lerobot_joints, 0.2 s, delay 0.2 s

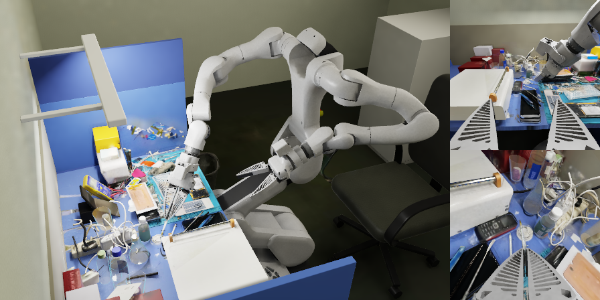R joints -7 -4 -93 -69 84 -46 -21, 638 197 51, 50 37 -78, 78 -59 21, 4. L joints 163 32 -19 -164 -34 16 27, 360 261 162, 92 0 -39, -1 -100 -1, 119. Camera 888 1482 1228, -28 -77 -56, -94 34 0
{"right_j1.pos": -7.5, "right_j2.pos": -4.4, "right_j3.pos": -92.8, "right_j4.pos": -69.1, "right_j5.pos": 83.8, "right_j6.pos": -45.9, "right_j7.pos": -21.1, "right_grip.pos": 4, "left_j1.pos": 163.3, "left_j2.pos": 32.3, "left_j3.pos": -18.7, "left_j4.pos": -164.3, "left_j5.pos": -34.0, "left_j6.pos": 16.0, "left_j7.pos": 27.1, "left_grip.pos": 99}

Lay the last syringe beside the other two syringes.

{"right_j1.pos": -8.0, "right_j2.pos": -4.4, "right_j3.pos": -92.8, "right_j4.pos": -69.1, "right_j5.pos": 83.5, "right_j6.pos": -46.3, "right_j7.pos": -20.9, "right_grip.pos": 0, "left_j1.pos": 163.3, "left_j2.pos": 32.3, "left_j3.pos": -18.7, "left_j4.pos": -164.3, "left_j5.pos": -34.0, "left_j6.pos": 16.0, "left_j7.pos": 27.1, "left_grip.pos": 99}
